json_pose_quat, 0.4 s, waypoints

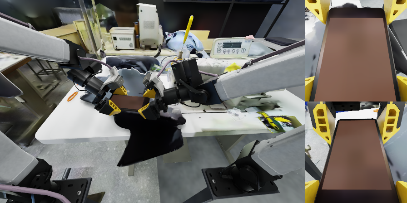R 240 7 135, 19 88 -43, 98 -21 -1, 82. L 258 96 125, -16 -76 -63, -98 19 2, 81. Camera -74 2 428, 74 -7 -67, -7 -100 2
{"right": {"position": [0.240, 0.007, 0.135], "rotation": [0.337, -0.660, -0.530, -0.412], "gripper": 0.082}, "left": {"position": [0.258, 0.096, 0.125], "rotation": [0.337, 0.580, -0.694, 0.264], "gripper": 0.081}}

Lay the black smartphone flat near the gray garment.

{"right": {"position": [0.224, -0.039, 0.155], "rotation": [0.327, -0.668, -0.507, -0.436], "gripper": 0.094}, "left": {"position": [0.263, 0.124, 0.129], "rotation": [0.332, 0.601, -0.670, 0.282], "gripper": 0.060}}
